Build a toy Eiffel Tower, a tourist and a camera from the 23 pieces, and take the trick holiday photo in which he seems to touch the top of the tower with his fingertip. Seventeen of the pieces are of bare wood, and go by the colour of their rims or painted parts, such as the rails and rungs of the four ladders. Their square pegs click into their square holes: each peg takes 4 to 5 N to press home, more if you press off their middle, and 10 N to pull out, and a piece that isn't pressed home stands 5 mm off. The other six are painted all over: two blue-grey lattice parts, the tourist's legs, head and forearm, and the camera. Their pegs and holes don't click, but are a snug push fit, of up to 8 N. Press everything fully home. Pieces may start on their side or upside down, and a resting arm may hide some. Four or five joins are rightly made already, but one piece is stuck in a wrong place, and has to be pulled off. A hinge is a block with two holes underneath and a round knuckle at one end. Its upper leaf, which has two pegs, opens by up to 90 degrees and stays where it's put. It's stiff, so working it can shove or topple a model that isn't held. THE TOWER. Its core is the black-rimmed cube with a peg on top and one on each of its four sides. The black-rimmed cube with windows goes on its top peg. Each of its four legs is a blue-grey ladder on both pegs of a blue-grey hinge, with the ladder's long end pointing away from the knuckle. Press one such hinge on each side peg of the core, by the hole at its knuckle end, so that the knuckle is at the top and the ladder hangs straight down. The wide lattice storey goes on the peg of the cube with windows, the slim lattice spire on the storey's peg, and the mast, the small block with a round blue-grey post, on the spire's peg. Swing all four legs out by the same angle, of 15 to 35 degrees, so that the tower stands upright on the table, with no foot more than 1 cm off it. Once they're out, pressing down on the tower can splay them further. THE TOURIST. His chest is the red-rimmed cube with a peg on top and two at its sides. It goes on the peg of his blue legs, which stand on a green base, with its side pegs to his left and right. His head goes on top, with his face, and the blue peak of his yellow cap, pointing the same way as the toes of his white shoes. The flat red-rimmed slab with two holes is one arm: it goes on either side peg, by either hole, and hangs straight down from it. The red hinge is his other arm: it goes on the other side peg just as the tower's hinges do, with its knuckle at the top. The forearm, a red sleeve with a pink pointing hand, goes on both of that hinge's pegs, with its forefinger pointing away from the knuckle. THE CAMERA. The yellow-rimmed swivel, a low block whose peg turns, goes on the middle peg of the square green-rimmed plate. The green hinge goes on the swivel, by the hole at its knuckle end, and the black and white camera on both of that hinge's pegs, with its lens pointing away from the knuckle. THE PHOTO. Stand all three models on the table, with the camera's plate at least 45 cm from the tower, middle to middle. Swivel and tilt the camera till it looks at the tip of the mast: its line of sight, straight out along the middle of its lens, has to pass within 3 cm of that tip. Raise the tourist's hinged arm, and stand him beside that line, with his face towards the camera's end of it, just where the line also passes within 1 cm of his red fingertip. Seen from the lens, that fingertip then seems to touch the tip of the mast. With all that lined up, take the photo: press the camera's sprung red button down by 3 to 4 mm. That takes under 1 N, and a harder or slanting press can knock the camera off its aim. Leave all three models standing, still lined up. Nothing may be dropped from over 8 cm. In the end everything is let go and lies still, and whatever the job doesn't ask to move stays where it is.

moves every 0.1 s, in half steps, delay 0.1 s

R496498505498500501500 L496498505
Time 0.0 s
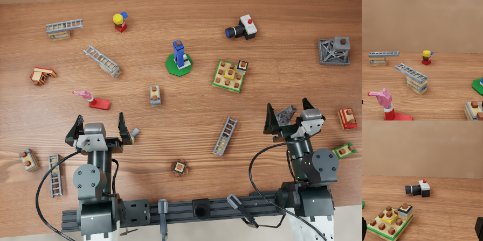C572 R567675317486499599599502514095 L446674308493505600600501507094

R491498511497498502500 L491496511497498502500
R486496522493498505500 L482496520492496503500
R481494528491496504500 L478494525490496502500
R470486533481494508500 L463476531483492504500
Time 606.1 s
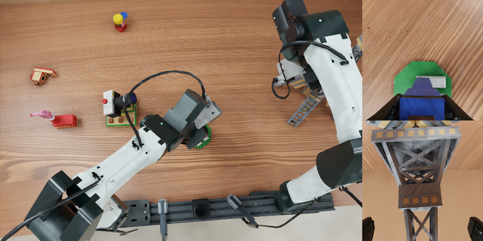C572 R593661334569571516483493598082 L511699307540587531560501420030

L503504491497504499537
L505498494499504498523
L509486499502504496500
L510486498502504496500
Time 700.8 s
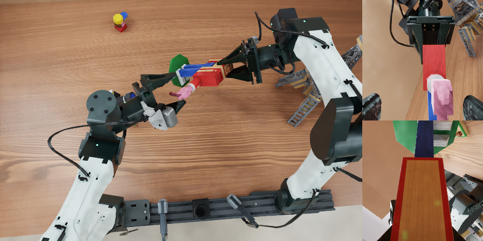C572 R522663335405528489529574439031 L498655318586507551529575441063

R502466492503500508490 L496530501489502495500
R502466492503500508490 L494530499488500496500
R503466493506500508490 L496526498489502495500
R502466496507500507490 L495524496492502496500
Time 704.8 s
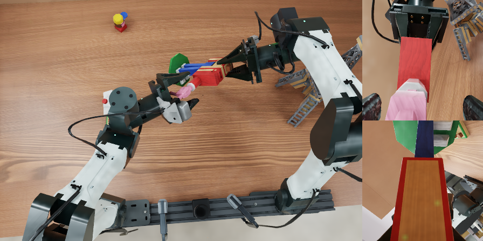C572 R522663334405528489529573438031 L506663323587509549530569434063

R501466497508502509490 L507480510507498500500
R501466497507502507490 L507480510507498500500
R501466494506500508490 L507480510507498500500
R502466492503500508490 L507480510507498500500
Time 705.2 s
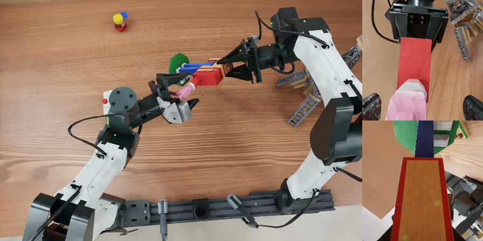C572 R522663335405528489529574439031 L506663323587509549530569434063

R502466492506500508490 L506482508507498500500
R501466494506500508490 L503488508
R501466494506500508490 L501494504
R502466496507502507490 L502494503
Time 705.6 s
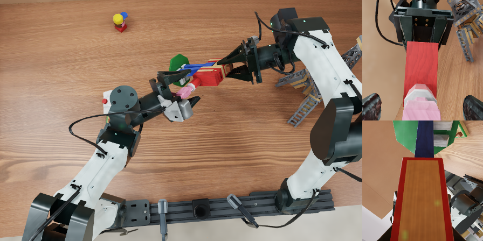C572 R522663334405528489529573438031 L507662323586508550530570435063

R501466497508502509490 L501494502
R501466494506502508490 L501494502
R502466492503500508490 L501494502
R502466492503500508490 L501494502
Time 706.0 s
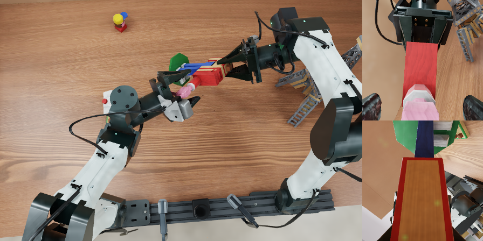C572 R522663335405528489529574439031 L507662323586508550531570435063

R503466493506500508490 L501494502
R502466496507500507490 L501494502
R501466497507502507490 L501494502
R501466497507502507490 L501494502
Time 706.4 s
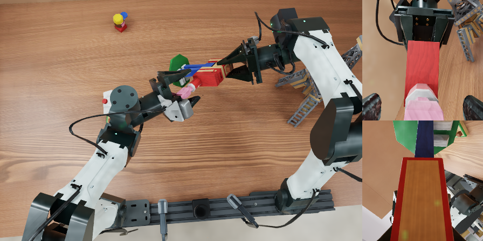C572 R522663335405528489529574439031 L507661324586508550531570436063

R501466494506502508490
R502466492503500508490
R502466492503500508490
R501466494506500508490
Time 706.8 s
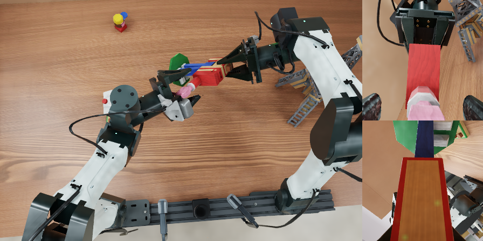C572 R522663334405528489529573438031 L507661324586508550531571436063

R501466497508500509490
R501466497507500507490
R502466496507502507490 L500500500500500500460
R501466497507502507490 L500500500499500498460
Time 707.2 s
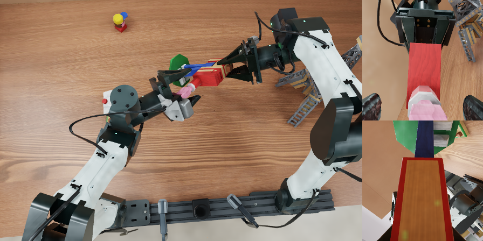C572 R522663334405528489529574439031 L507661324586508550531571436042

R501466494506502508490 L500500500500500500467
R502466492503500508490 L500502500499500498484
R502468492505500507490 L500502500500500500488
R503468493506500508490 L499502498498500501489
